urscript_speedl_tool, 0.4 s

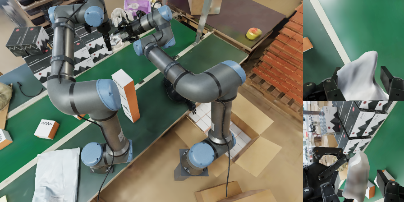R -199 654 812, -86 50 9, 50 87 -5, 59. L -270 702 788, -1 100 -3, -29 2 96, 61. Camera 1094, -2 87 50, 100 2 0

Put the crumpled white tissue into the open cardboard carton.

speedl(in_tool([0.001, 0.000, 0.004, -0.01, 0.00, -0.01]), a=5) # right
rq_move(255) # right
speedl(in_tool([0.000, 0.000, -0.001, 0.00, 0.00, 0.00]), a=5) # left
rq_move(189) # left
